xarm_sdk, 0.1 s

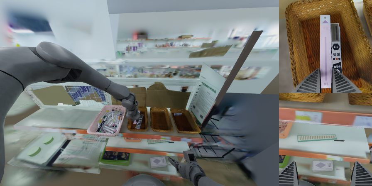R 300 -245 -35, 64 0 -77, 1 -100 0, 119. L 550 61 72, 31 -7 -95, -27 -96 -1, 23. Base. Camera 54 24 677, 85 -1 -52, -2 -100 -2
right.set_servo_cartesian([299.6, -245.2, -34.7, 179.8, -39.8, 0.6])
right.set_gripper_position(840)
left.set_servo_cartesian([550.4, 61.3, 72.4, -179.1, -18.3, -15.9])
left.set_gripper_position(163)
base.move(0.0, 0.0, 0.0)

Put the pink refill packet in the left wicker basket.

right.set_servo_cartesian([299.6, -245.2, -34.7, 179.7, -39.7, 0.6])
left.set_servo_cartesian([537.7, 45.7, 41.3, -179.8, -18.2, -14.9])
left.set_gripper_position(128)
